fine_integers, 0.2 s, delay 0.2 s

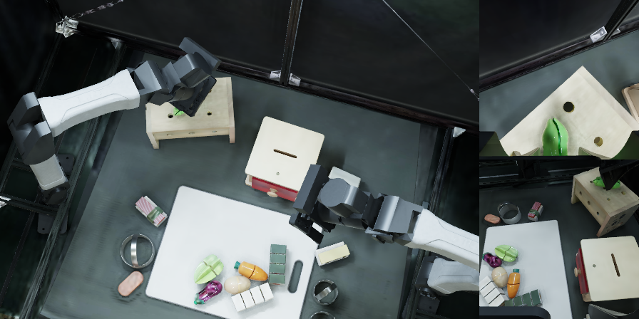R 50 -131 240, 12 72 -68, 99 -17 -1, 74. L 261 185 149, 46 -20 -86, -41 -91 -1, 47. Camera -269 -69 1614, 28 7 -96, 24 -97 0
5015,-13149,24041,-18981,-15961,-8234,7397,26143,18537,14871,28712,-6187,7750,4673

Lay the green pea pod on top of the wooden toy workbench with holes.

5013,-13154,24020,-18985,-15966,-8228,7398,23334,20057,19833,28824,-6220,7663,7398
